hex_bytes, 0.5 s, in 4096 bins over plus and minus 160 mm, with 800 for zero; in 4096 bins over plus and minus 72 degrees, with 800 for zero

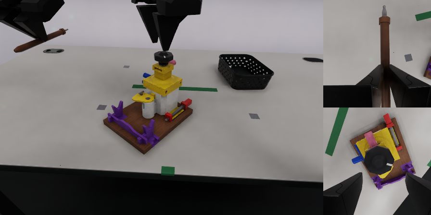R -3 106 375, 0 100 0, 41 0 -91, 56. L -265 108 399, 13 90 41, 96 -1 -29, 11. Camera 301, 1 60 80, 100 -2 0

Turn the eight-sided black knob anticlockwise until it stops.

88D7C27F98068039644A6800800800800800800FFF
